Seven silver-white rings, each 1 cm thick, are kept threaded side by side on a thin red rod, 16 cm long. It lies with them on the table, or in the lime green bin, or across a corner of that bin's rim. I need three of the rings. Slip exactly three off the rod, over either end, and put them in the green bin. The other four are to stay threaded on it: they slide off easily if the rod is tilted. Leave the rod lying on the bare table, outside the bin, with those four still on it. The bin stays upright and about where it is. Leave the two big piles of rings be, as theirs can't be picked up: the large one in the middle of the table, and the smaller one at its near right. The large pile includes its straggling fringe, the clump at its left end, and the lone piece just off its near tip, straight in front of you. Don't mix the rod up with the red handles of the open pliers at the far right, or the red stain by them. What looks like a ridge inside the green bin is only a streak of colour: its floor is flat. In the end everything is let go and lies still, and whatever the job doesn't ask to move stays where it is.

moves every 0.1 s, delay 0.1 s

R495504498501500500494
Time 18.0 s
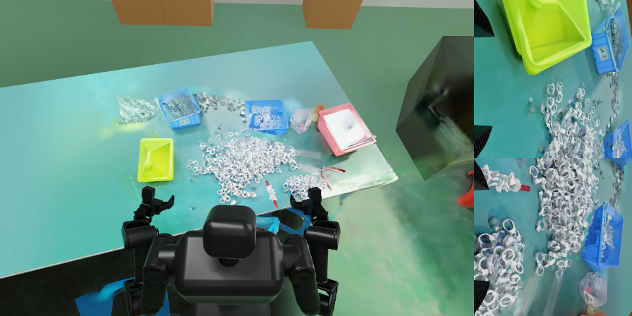C559 R580805384481557580597498525094e576795261 L414808385523558578596502471094e414797263

R490508497501500501494
R478518493502499502480
R470522491503498502482
R464531486502498503470e486482462
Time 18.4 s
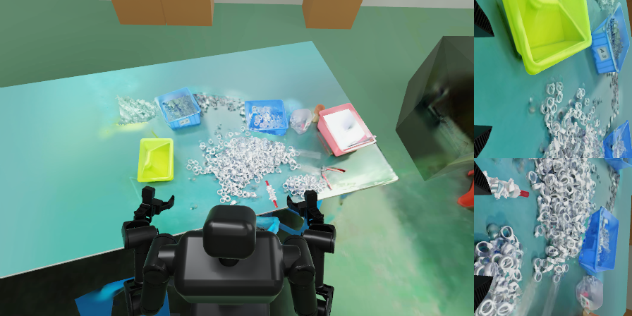C559 R575809383480553582597497526083e572794256 L414808385523558578596502471094e414797263

R463531486503498502478e493478463
R464533485502498502471
R465531486502498503480
R474523489501499503482e507486485
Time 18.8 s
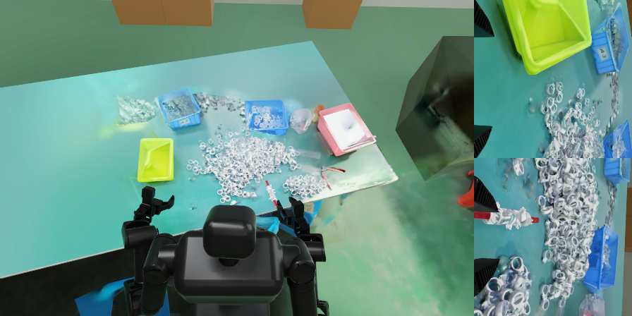C559 R561819379477548585596498528050e567787243 L414808385523558578596502471094e414797263

R483517492500500502490e518487491
R491508496500499500495
R496505497
hold
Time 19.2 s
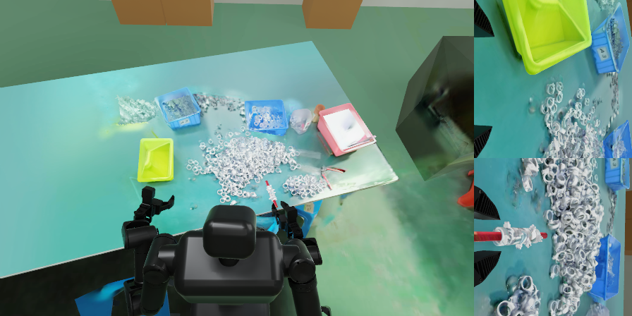C559 R555824376475546585596500528036e570783240 L414808385523558578596502471094e414797263

hold
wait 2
R499504501
R499507503
R499512507500500500494e517502509
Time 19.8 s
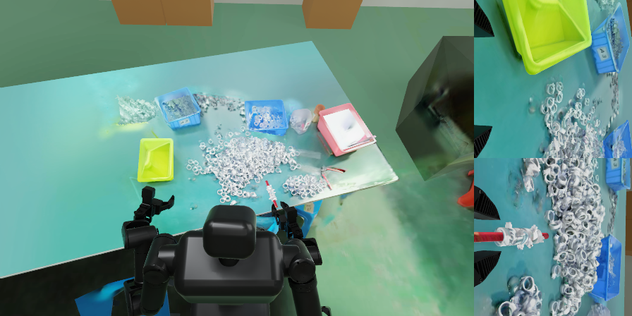C559 R555826376475547585596500528036e571783240 L414808385523558578596502471094e414797263

R500516510500500500494e521503512
R499517508499499500495
R498514506
R498508504
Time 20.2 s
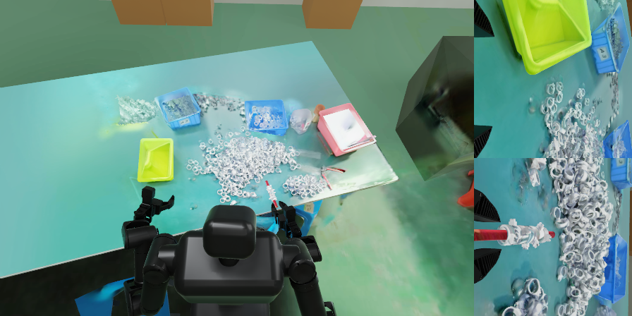C559 R554832379475547585596501528031e576785244 L414808385523558578596502471094e414797263

R499505503e511499504
R499502502501500500469e514497503
R499501501500500499469
R499501500500500500479
